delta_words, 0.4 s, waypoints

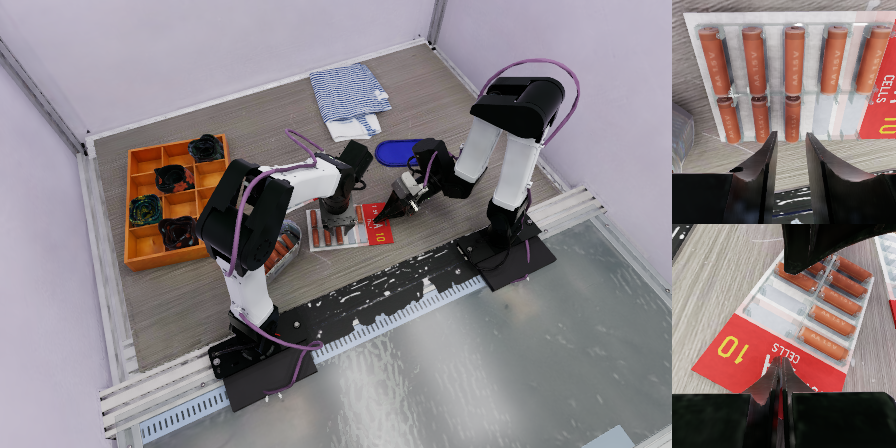R 105 852 522, -84 27 -46, -53 -25 81, 0. L 4 834 488, -1 96 28, 99 -3 13, 22. Camera 873, 0 86 51, 100 0 0

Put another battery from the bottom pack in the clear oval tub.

R right 17 down 24 near 6 tipnear 3 cw 2 tipright 6 L right 4 away 3 tipaway 0 close 1
